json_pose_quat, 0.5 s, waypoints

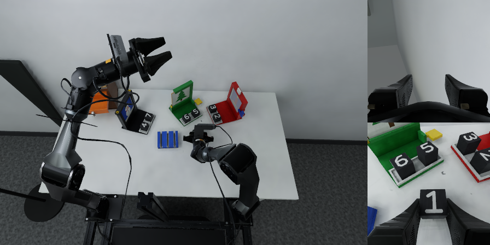R 359 -116 41, 76 1 -65, 1 -100 0, 34. L 331 14 607, 37 -91 20, 93 37 -2, 49. Camera -98 -50 1001, 47 1 -88, 3 -100 1
{"right": {"position": [0.359, -0.116, 0.041], "rotation": [0.004, -0.908, -0.005, -0.419], "gripper": 0.034}, "left": {"position": [0.331, 0.014, 0.607], "rotation": [0.639, 0.346, 0.528, -0.439], "gripper": 0.049}}

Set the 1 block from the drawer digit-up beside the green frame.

{"right": {"position": [0.358, -0.116, 0.024], "rotation": [0.003, -0.907, -0.001, -0.422], "gripper": 0.000}, "left": {"position": [0.368, 0.045, 0.462], "rotation": [0.505, 0.275, 0.737, -0.355], "gripper": 0.050}}
